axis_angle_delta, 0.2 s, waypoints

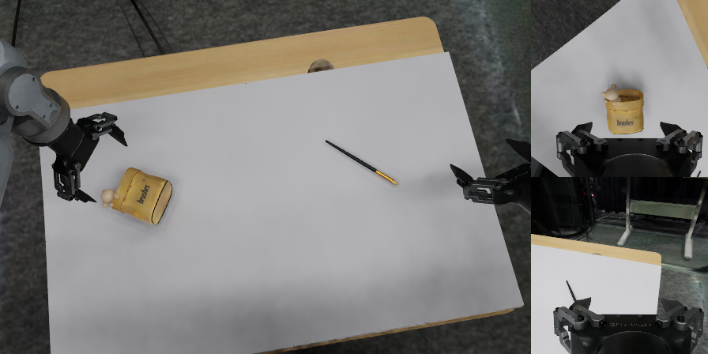R 420 -339 149, 78 22 -59, 26 -96 -2, 102. L 491 249 130, -11 -27 -96, 82 -57 6, 102. Camera 97 63 1137, 32 -6 -94, -17 -99 0

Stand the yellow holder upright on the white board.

left position: -0.3 -0.2 -1.2; rotation: -0.25 0.78 0.57 3.3
